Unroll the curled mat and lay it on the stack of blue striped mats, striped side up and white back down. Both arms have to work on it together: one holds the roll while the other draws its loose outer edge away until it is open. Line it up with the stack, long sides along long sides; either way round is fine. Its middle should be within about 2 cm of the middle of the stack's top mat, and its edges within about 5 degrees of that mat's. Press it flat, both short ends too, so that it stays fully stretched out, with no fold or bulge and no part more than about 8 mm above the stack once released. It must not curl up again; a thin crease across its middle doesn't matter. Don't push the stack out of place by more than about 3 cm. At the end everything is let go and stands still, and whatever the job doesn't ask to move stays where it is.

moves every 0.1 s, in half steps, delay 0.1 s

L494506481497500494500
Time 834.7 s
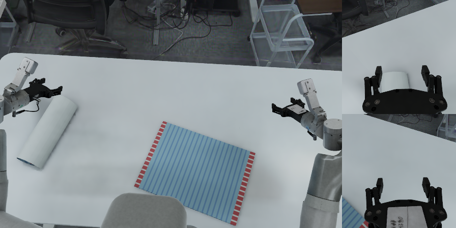C561 R606744393475558577595499532070e603737273 L392741411534558574590502457070e373730287

L487514461494498487500
L475522445492496483492
L472526437492498481492
L469526433489498479495
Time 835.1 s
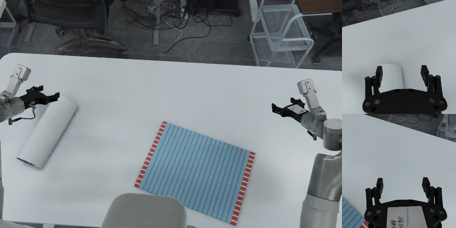C561 R606744393475558577595499532070e603737273 L389744401541557571590489458064e372731281

L481518460495498489500
L481518460495498489494
L481520444492498483494e490494449
L471526433489496479500e491494441
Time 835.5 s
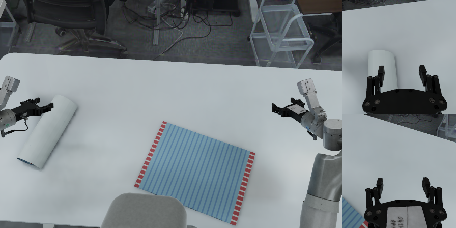C561 R606744393475558577595499532070e603737273 L385747391547555569588476459059e370732272

L479520458493498489500
L481518460494498487494
L479520446494498483494
L472528435491496479500
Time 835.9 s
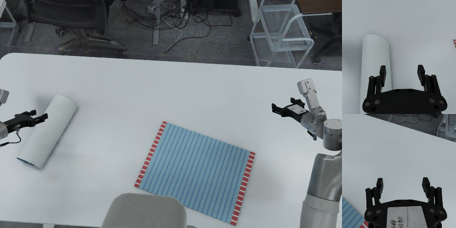C561 R606744393475558577595499532070e603737273 L381751381552553567585465461053e369732264

L481520458492496487500
L479518458492496487495e496488466
L479518446494498483495e495484458
L469530433490496481500
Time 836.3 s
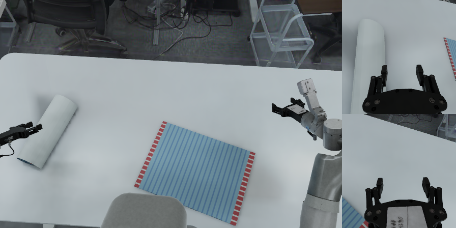C561 R606744393475558577595499532070e603737273 L378754371557550565581453464049e370732257

L481520458492498487500
L479518458492498487494
L477518446492498483494
L470528435489496479500e495472458
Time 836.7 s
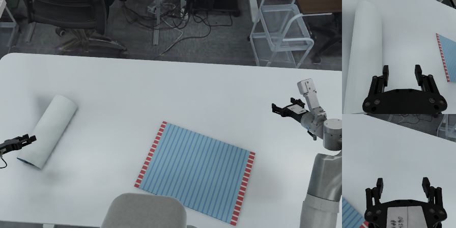C561 R606744393475558577595499532070e603737273 L374758361562546563575442468044e369730251

L481520458494496487500e490468471
L478524456491498489494
L479524444492498483494
L470530437490496481500
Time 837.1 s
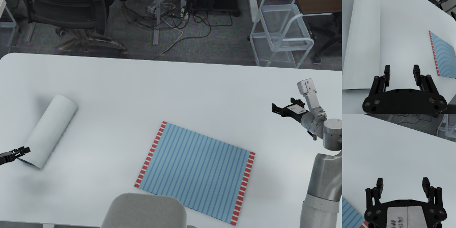C561 R606744393475558577595499532070e603737273 L370762351567541562568432472039e369726246

L478542452492496487500e494474485
L484548472495498493500e491474495
L491552475494500497500
L494540483
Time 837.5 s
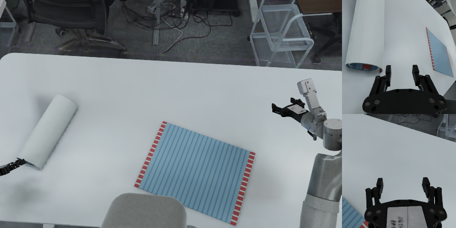C561 R606744393475558577595499532070e603737273 L367770344569539561563426476038e368723244

L495526489
L497522492e491482507
L498520496e489476509
L499524494
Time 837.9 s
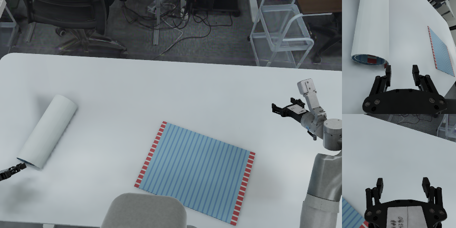C561 R606744393475558577595499532070e603737273 L366774343569538562563426475038e368722244

L499520494
L498516498
L498514498
L500512500e491484511
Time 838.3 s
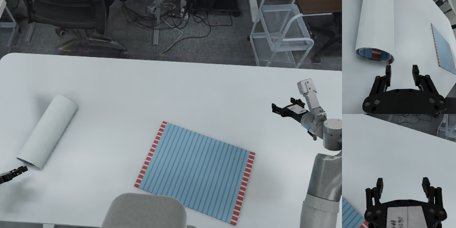C561 R606744393475558577595499532070e603737273 L366778342569539561563426476038e367720246

L500506500e493482509
L499508496
L498504498
hold
